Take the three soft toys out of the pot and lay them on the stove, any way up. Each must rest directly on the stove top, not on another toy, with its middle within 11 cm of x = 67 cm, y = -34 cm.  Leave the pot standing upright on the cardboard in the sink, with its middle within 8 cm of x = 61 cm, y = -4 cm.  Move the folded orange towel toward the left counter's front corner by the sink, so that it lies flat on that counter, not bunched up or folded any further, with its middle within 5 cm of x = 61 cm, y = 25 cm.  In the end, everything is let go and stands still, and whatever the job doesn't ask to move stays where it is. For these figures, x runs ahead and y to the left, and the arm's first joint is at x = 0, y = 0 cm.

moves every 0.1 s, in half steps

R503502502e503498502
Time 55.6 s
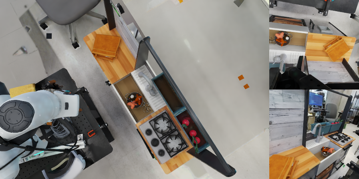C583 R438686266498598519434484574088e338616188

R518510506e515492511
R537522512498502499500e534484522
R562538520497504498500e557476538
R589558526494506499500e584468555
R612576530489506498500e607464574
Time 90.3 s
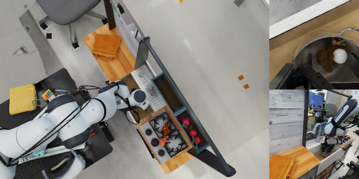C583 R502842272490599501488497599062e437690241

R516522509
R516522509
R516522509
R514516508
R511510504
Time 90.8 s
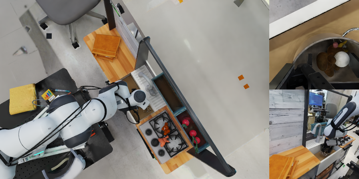C583 R502845272490599502488497599062e437693241

R511506504
R510506503
R510506503
R510504503
R510504503
R510506503
R510504503
R508504502
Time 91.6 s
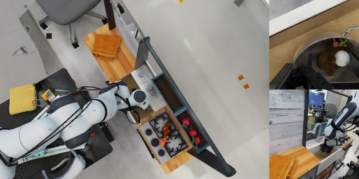C583 R502845273490600502486497599062e437693241

R505504503
R502504504
R500504504501504498460
R498504503500504500460
R495504501500502500460
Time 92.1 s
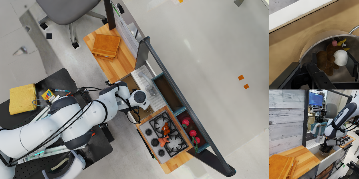C583 R504845273492600503487496599049e438694240

R494498499499502502460
R494498499499502502460
R495498497499500502460
R495498497
R495498497
R495498497
R495498497
R495498497
R495498497
R494498499
R495498497
R495498497
R494498499
R495498497
R495498497
R495498497
R495498497
R497498498
R497498498
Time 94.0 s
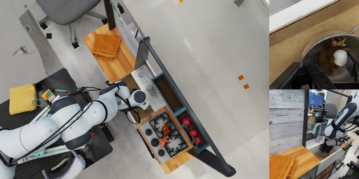C583 R503845273491600503488496599048e438694240

R497498498
hold
hold
hold
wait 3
R503472499
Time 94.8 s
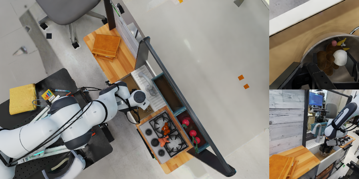C583 R502845273491600503488496599048e438692240

R504446500
R505414499
R508388498
R509374492
R509368484
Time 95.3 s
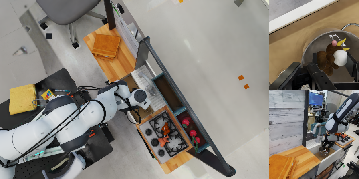C583 R504832273491600503488496599048e437682239

R525376450
R538386418
R553394392
R562400381
R564420394501498494490
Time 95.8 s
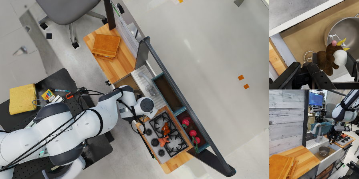C583 R512814258491600502489497599048e437667232

R566438411501496487490
R564456426500494484490
R548472454499494486490
R556482456500494479490
R568488451499492474490
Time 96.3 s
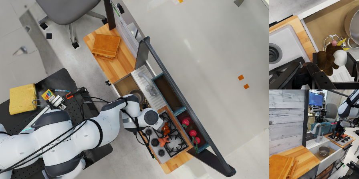C583 R520808244498600502488498599048e437663225

R579490439499492469490
R565490452498492476490
R563498455500494477490
R565504459500492477490
R566516462500494479490
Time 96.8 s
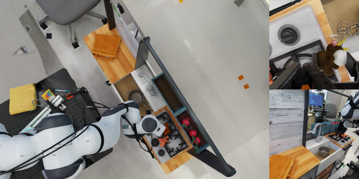C583 R529807235510600501485501599048e438664222

R566526462499494486490
R564534465500496488490
R568538470499496490490
R561530482501496491490
R551522492501496491490
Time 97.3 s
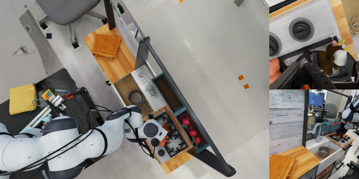C583 R533811229512599500485501599048e440669219

R542512499501496491490
R538506501500496493490
R537502503500496493522
R536502502501496494522
R530502501501498494522
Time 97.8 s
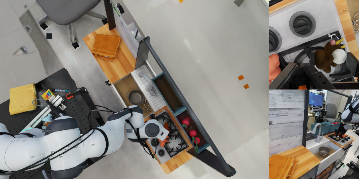C583 R536812229514599500484502599060e441672219

R521504500500498496515
R512504500502500497505
R506502501
hold
hold
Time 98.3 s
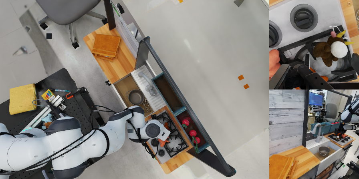C583 R539813229515599501483502599070e441674219

R496496502
R496496502
R496496502
R496498500
R491474499
R485450498
R456422496
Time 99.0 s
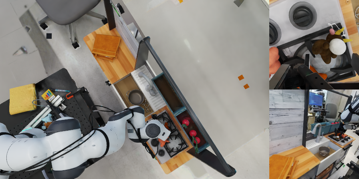C583 R539811229517599501483501599070e441671218

R424400491
R393390489
R370388485
R390414487
R400430489
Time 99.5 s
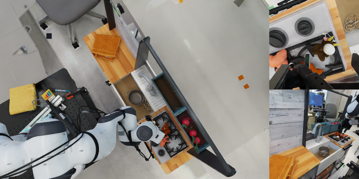C583 R528796228517599502483501599070e434654217

R414444489
R436460491
R454472492
R469480494
R480486495
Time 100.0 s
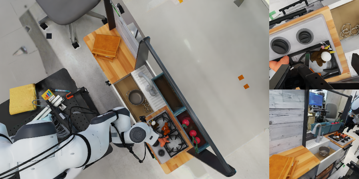C583 R520791227516599502483501599070e430646217

R484488495
R488488497
R492490498
R497494498
hold
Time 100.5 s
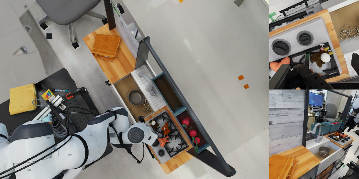C583 R518790227516599502483501599070e429645217

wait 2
R503502499
R503502499
R503502499
R503502499
hold
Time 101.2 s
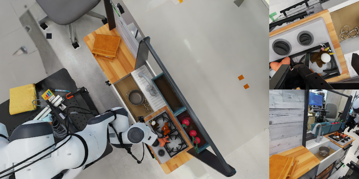C583 R518789227516599501483501599070e428644218

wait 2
R502504513500498500500e502504508
R499508550500494500500e502508524
R492516606502488497500e500514551
R482524670501480494500e497522581
R464536726503476490500e492532609
R440544771506472490500e481540632
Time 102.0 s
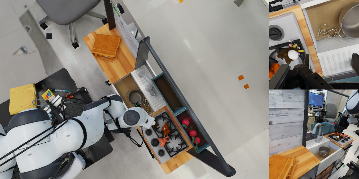C583 R514791253518598504471501596070e427646228

R453538697504480493500e486534600
R435540705504478493500e476538606
R415540719506474490500e462542614
R379544756509468489500e443548631
R403538696507478492500e454540603
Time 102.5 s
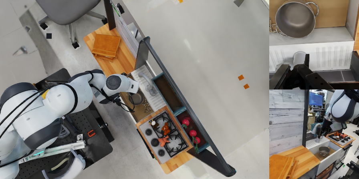C583 R494797298521597512451500587070e419650250

R379540700508478493500e440544608
R365540692509476492500e428544604
R339540698510472490500e414546605
R323540691511472493500e404548602
R331538661510476494500e408544588
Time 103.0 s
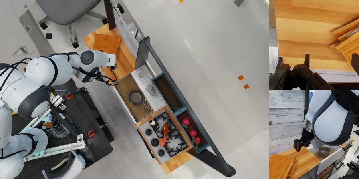C583 R462802336521595522434498575070e404656269

R368532620508482493500e425538565
R420524574506488494500e453532542
R474518533505496496500e481524521
R507514511
R521512500
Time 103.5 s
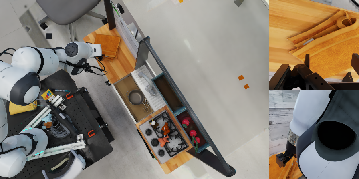C583 R446804349522594526428497569070e394659276

R519510499
R512512503
R510512503
R507512504
R504510505
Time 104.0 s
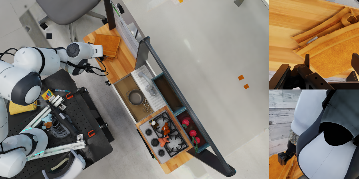C583 R448805348523594526429497571070e394660277

R500506504
R498502503
R496498502
R497496501
R498496499
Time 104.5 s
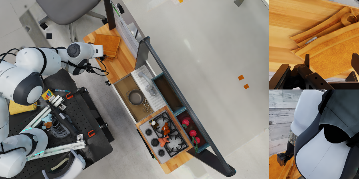C583 R448806349522594527429497570070e395661277

R498498499
R499498497
R499498497
R499498497
R499498497
R498498496
R504512516493502505476
R512528535488504509476
R522544554483504513480
R527554564483506513490
